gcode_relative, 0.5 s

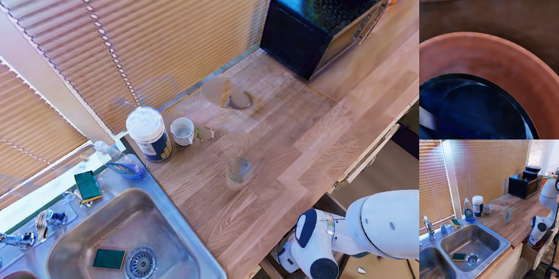R 314 -80 66, 19 -32 -93, 19 94 -29, 7. Camera 511 168 1025, 27 -35 -90, -79 -61 0

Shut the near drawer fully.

G91 G1 X-3.2 Y2.8 Z12.8 A-0.1 B0.3 C0.1 S21.6
